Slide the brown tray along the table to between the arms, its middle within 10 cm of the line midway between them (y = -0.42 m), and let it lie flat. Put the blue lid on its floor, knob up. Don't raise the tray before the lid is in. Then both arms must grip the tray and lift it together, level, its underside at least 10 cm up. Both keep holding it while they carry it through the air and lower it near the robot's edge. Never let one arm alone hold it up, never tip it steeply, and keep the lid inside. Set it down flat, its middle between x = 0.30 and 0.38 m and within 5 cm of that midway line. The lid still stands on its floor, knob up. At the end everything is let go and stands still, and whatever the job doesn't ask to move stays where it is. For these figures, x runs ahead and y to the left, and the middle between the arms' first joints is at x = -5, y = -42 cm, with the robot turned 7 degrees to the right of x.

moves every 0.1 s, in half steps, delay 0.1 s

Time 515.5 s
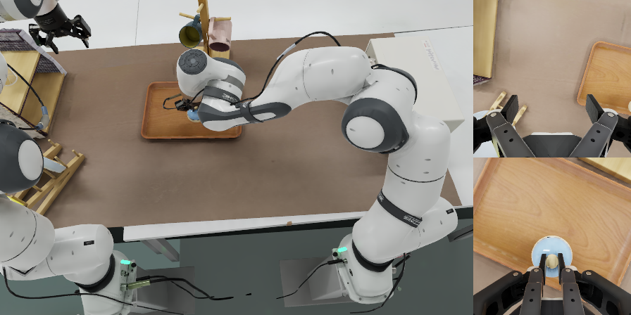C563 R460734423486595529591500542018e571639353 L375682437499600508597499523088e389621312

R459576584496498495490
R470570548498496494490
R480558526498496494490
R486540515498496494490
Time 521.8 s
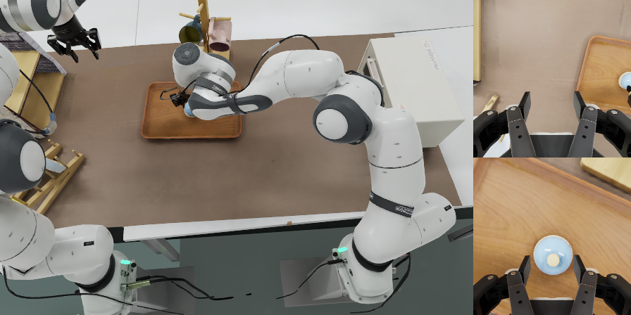C563 R455745436487596524591502541060e564652363 L385697438500600506599499516060e390621314

R635460499482528492500 L596666491496514501500
R667482497478534490500 L593668491496512501500
R682498492474538488500 L587668490496512501500
R676522489474540488500 L580668491495512504500
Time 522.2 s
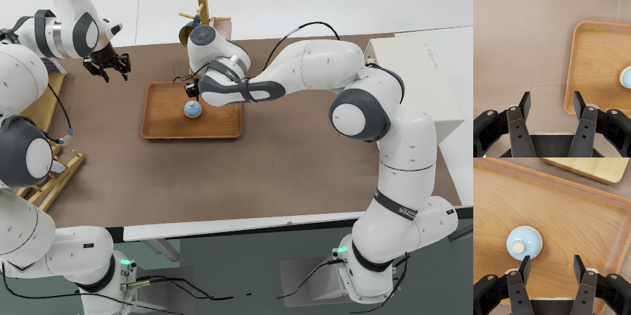C563 R471741438492598516596504527060e571646361 L398718437501600503600498509060e391623319

R663542485475540490500 L571670493495510504500
R617562485478536490500 L556656497495508504500
R579576487482532492500 L541644498497508503500
R537568491489520494500 L521612500
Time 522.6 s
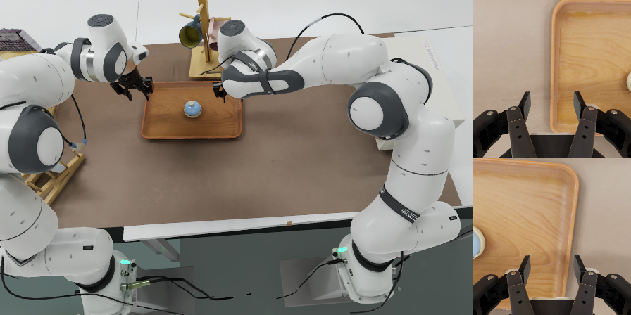C563 R495748437498600504600502507060e580641360 L409743436502600500600498502060e392626328

R509558495495510497500 L508584501
R493546501 L503558500
R488540508 L502542499
R489528512 L500524497
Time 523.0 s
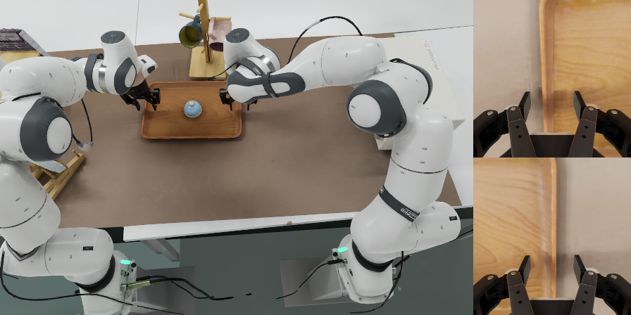C563 R499756435501600499600499500060e580642362 L411757436502600499600498500060e392630335

R491518514 L500514497
R489510515 L500506497
R489504515 L500504497
R489504515 L500504497
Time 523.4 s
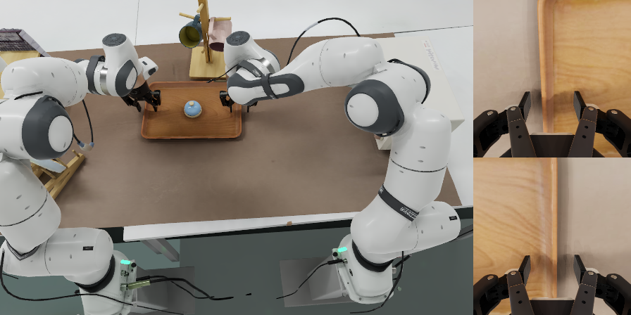C563 R499758434500600498600500500060e580643363 L411759436502600499600498500060e392631336

R489504515 L500504497
R491504514 L500504497
R495502512 L499504496
R496500511 L497502497
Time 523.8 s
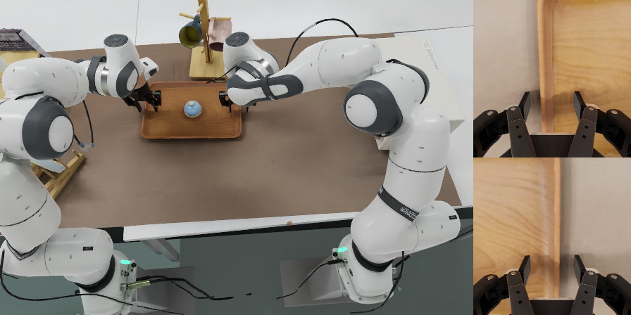C563 R498759435500600499600500500060e579644363 L412759436501600500600499500060e393631336

R498500510 L496500498
R498500510 L496498498
R500502506 L497498500
hold
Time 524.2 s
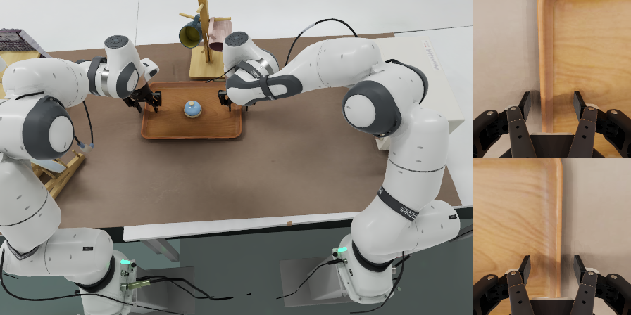C563 R498759436500600501600500500060e579644363 L412759436500600500600500501060e393631336

hold
hold
hold
hold
